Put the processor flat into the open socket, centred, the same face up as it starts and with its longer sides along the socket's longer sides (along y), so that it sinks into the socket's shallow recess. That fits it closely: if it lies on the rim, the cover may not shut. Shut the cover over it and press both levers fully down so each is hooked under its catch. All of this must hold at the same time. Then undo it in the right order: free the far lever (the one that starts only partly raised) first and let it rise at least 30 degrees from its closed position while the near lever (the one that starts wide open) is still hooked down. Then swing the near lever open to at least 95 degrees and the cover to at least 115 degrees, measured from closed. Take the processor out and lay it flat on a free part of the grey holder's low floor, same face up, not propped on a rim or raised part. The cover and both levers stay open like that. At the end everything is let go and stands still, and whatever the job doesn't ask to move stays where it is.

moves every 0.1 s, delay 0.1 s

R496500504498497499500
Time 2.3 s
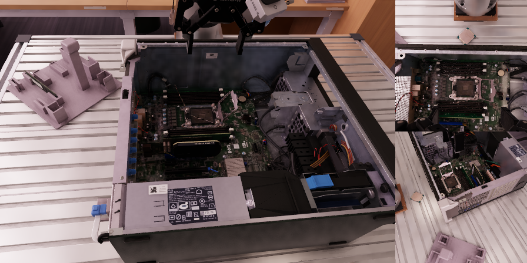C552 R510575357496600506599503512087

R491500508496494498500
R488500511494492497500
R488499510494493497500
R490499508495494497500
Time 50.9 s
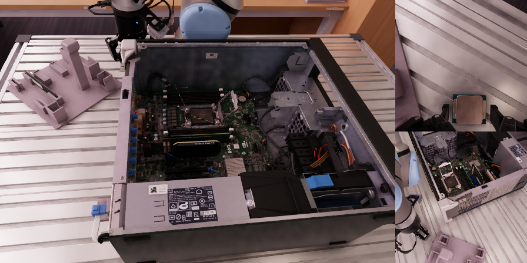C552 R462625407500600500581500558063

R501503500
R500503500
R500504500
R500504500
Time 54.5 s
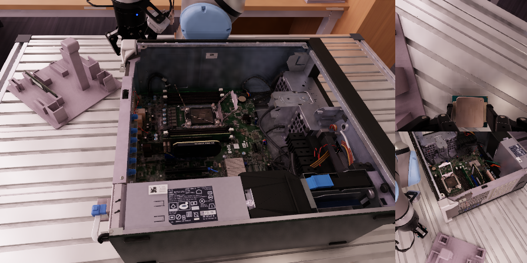C552 R463619407500600501581500558051

R505485494
R504485495500502500490
R504485495
R504485495500502500490
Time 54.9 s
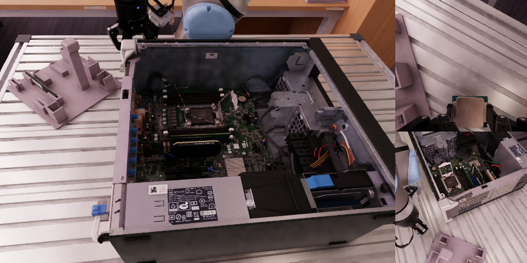C552 R464613405500600500583500556051

R505485495
R504487496500502500490
R504487496
R504486495
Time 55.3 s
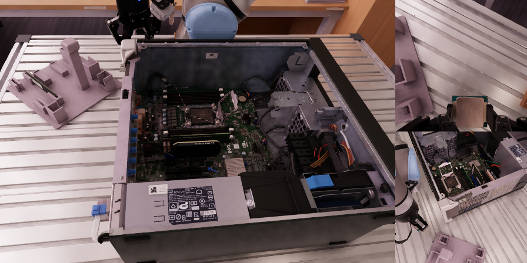C552 R466608403500600500584499555051

R505485494500501500490
R505485495500502500490
R505485495
R505485495500502500490
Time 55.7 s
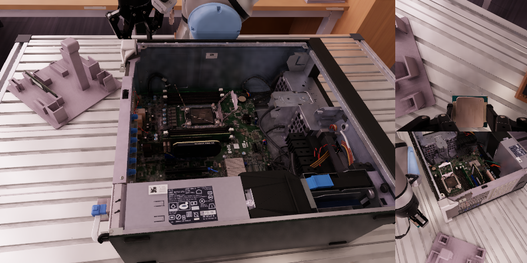C552 R468602401500600500585499553051

R505485494
R505487495
R504487496500501500490
R505487496500502500490
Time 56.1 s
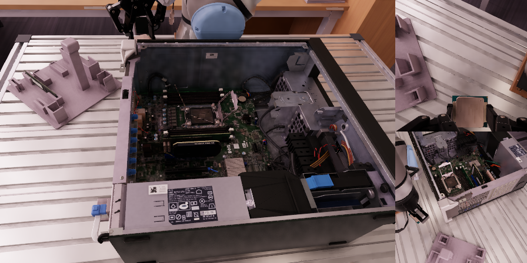C552 R469598400500600500585499552051

R505485495
R505485494500502501490
R505485495
R505485495500502500490
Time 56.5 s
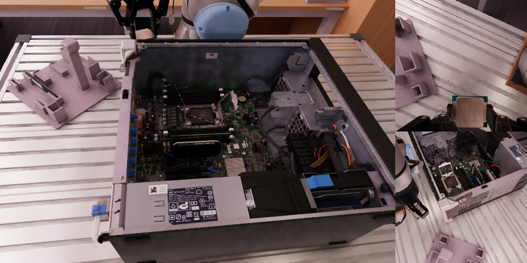C552 R471592398500600500587500550051

R505485495
R504487495
R505488495500501500490
R505487494500502500490
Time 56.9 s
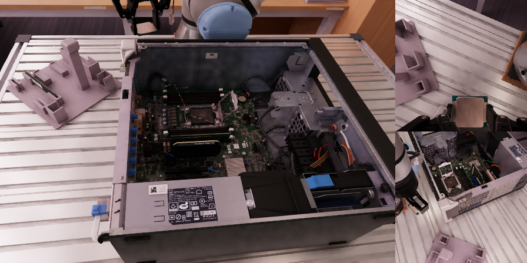C552 R473588396500600500587500549051

R506486494
R506486494500502500490
R504492496
R505492495500502499490
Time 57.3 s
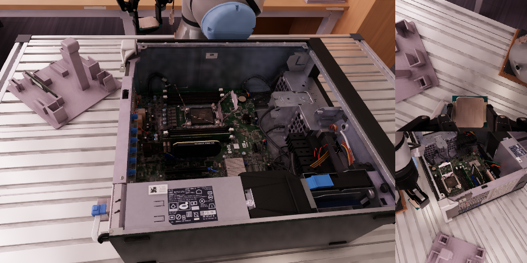C552 R475582394499600500588501547051

R506493494
R508490492500502499490
R509492490500503500490
R510493489500504500490
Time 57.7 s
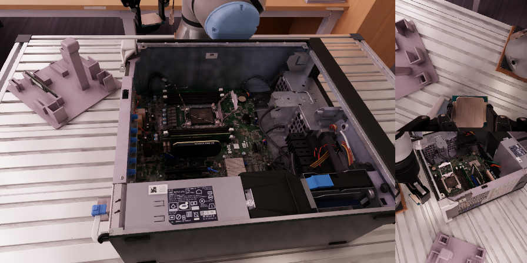C552 R478579391499600500590501544051

R510496490
R510498490500502499490
R510500489501502499490
R511500488501503499490
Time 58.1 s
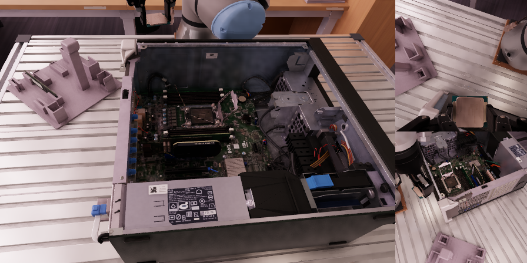C552 R482578388500600500591500541051

R511500488500503500490
R511500488500504500490
R511501487500503500490
R511501487500503499490
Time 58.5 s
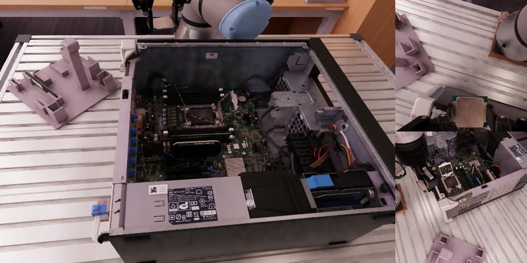C552 R485578384500600500593500537051

R509501490500502499490
R509500490500503499490
R510501489501503500490
R511501487500503500490
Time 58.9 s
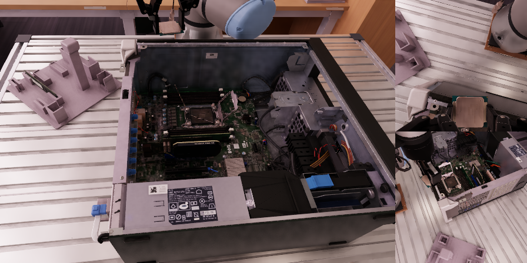C552 R489578380500600500594500534051

R511502487500503500490
R511501488500503500490
R512501488501503500490
R511503488500503500490
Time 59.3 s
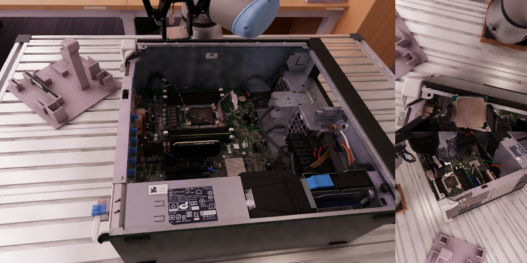C552 R493578376500600500595500531051

R510506488500503500490
R509507490500503499490
R509509491501503499490
R508511492501503499490
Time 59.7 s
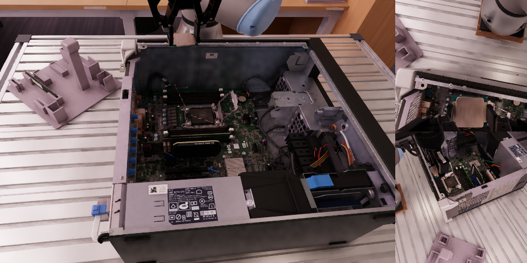C552 R497580372500600500596500527051

R508513491
R507514493500502500490
R507515494500502500490
R506516495
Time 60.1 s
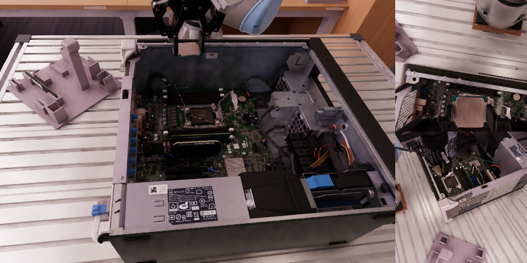C552 R499584370500600500597500524051

R506517494501502499490
R504511496
R504512497500502500490
R504513497
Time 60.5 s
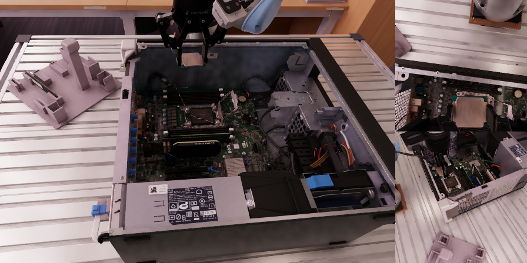C552 R501588368500600500597500522051

R505517495500502500490
R505517495
R505517495501502499490
R505517496501502500490
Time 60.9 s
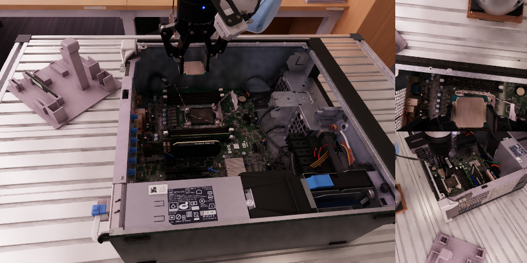C552 R503594366500600500598500520051

R505517496
R505515496500502500490
R505515496
R505515496500502499490
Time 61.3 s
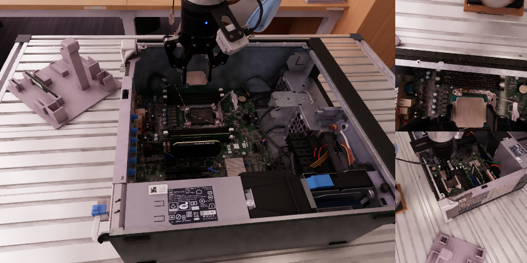C552 R504599364500600500598500518051

R505517496501502499490
R505517496
R506517496501502500490
R505516496
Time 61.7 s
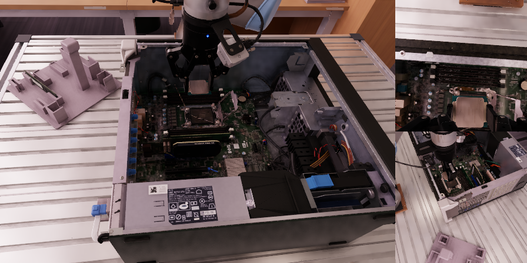C552 R506604363500600500599500516051

R505515496501502500490
R504514497
R504511498
R503510498500501500490
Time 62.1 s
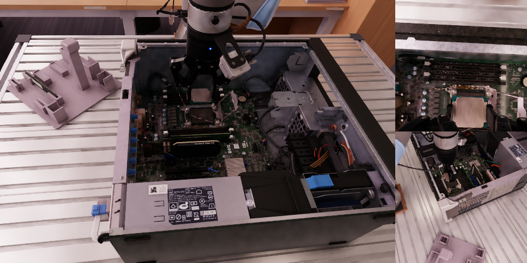C552 R507608361500600500599500514051

R502510498
R502510499
R502509499
R503508499501501499490
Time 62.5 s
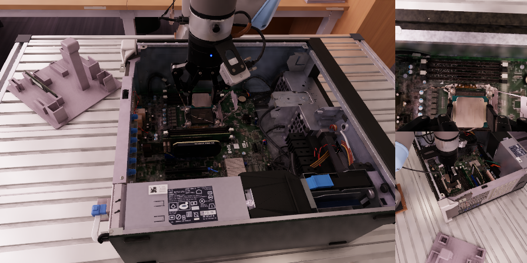C552 R508611361500600500599500513051

R502508499
R502508500
R502507499
R502506500
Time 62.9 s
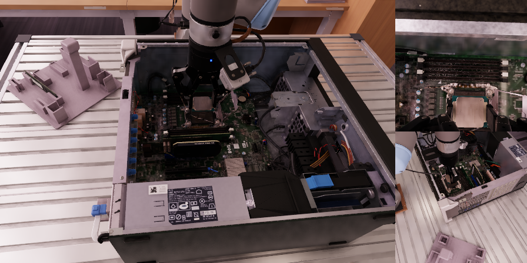C552 R508613360500600501599500512051

R501505500
R501505501
R501506501
R501505501500501500490
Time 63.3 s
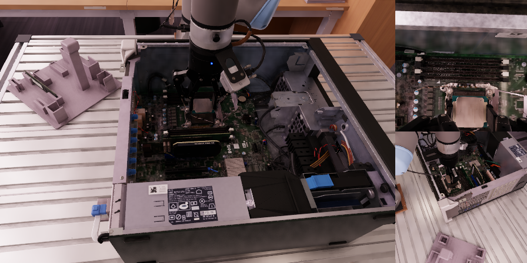C552 R508614360500600501599500512051

R501505500
R501504500
R501505500
R501505501
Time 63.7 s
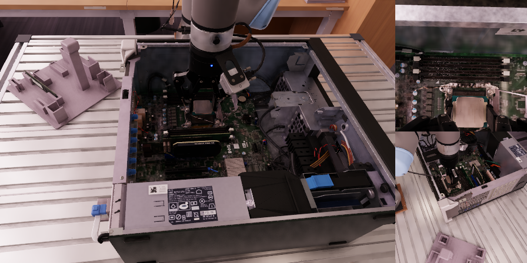C552 R508615360500600500599500512051

R501505501
R501504501
R501504501
R501505501
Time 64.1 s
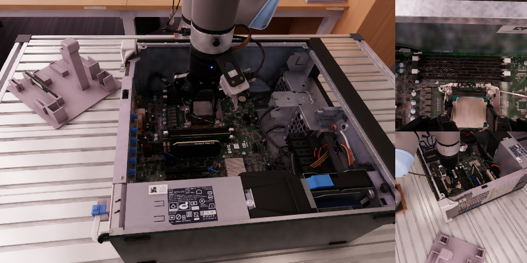C552 R509616360500600500599500512051

R500505501
R500504501
R500503501
R501502500
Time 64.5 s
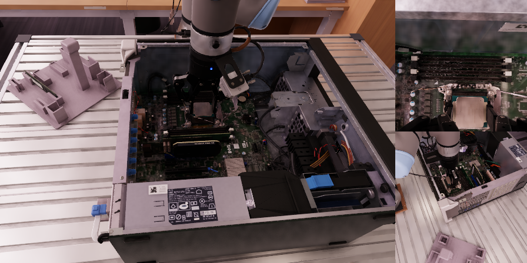C552 R509617360500600500599500512051

R501502500
hold
hold
hold
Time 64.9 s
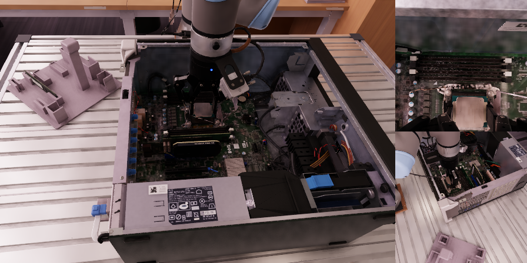C552 R509618360500600500599500512051

R500502500
R500503500
R500504500
R500503501
R500503501
R500503501
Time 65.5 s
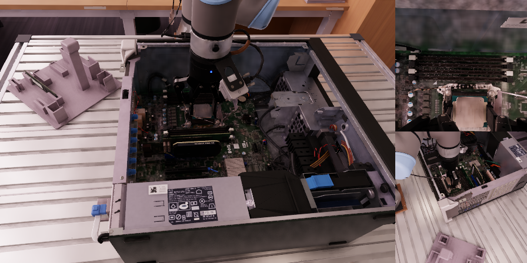C552 R509619360500600500599500512051

R500503500
R500503500
R500503500
R500503501
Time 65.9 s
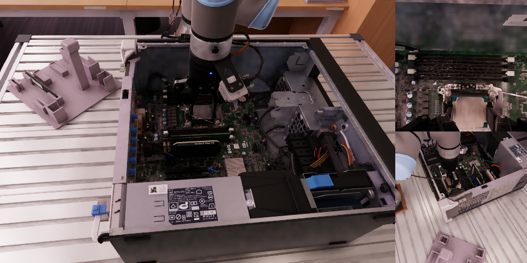C552 R509620360500600500599500512051

R500503501
R500503501
R500503500
R500503501
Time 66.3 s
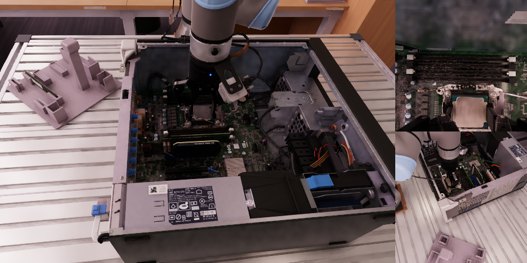C552 R509620360500600500599500511051

R500502501
hold
hold
hold
R500501500500500500514
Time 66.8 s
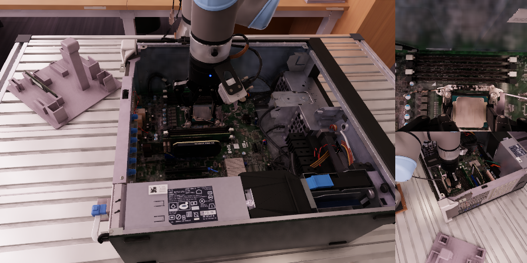C552 R509621360500600500599500512051

R500501500500500500507
R500501500500500500507
hold
hold
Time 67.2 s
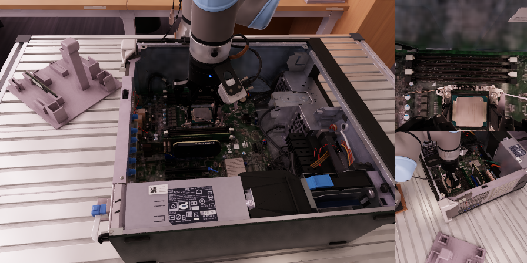C552 R509621360500600500599500512058

hold
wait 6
R501494500
R501488500
R501482500
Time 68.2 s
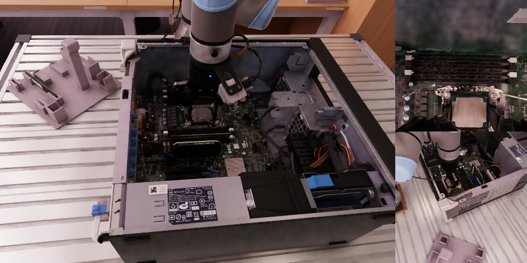C552 R509620360500600501599499512058

R501481499
R501481499
R501483499
R500489499
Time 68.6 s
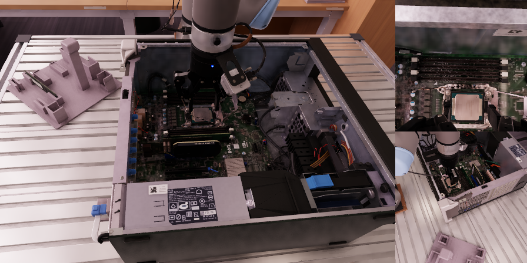C552 R509614360500600501599500512058

R500495499
R500498499
R500498499
R500498499
R500498499
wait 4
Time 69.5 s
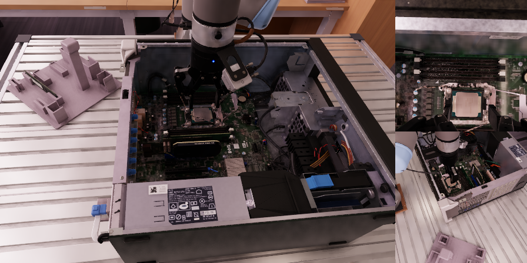C552 R509613360500600501599500512058

R505496501500500500466
R510493501500500500466
R513490501500500500467
R513490501500500500483
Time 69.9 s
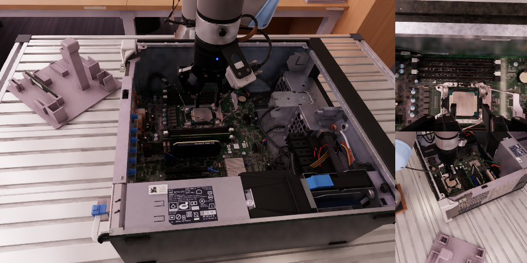C552 R512610361500600501599500512025

R513490501
R513490501
R513490501
R510492501
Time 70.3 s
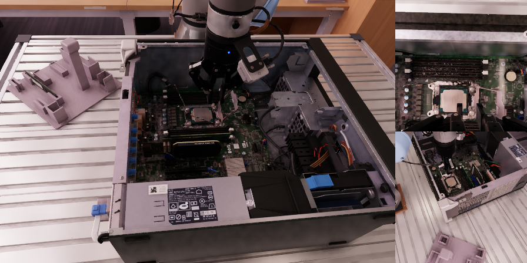C552 R517606361500600501599500512024

R511493501
R512493501
R515492501
R512493501
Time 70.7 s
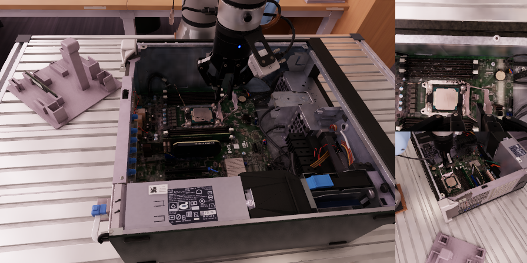C552 R521604361500600501599500512024

R512496501
R512497501
R512500501
R509503501
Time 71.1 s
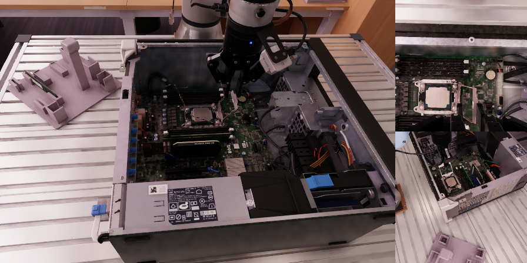C552 R525603362500600500599500512024

R505508501
R504513501
R501516501
R500518501
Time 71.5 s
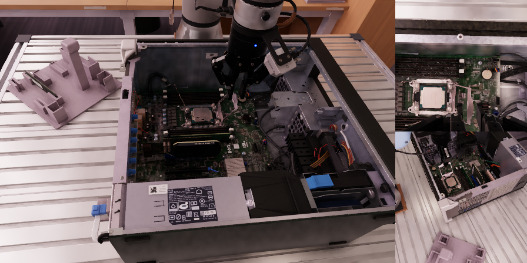C552 R527606362500600500599500512024

R499515501
R498510501
R496505500
R491501500
